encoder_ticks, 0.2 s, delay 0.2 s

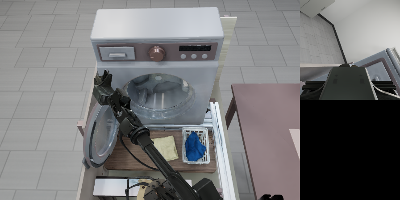R joints 35 -35 40 55 0 -114, 255 179 404, 82 56 -13, 38 -34 86, 0. Camera -201 -3 927, 59 5 -80, 3 -100 -4
2452,1651,2508,2669,2043,749,0

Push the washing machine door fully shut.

2465,1655,2456,2414,2225,1149,0
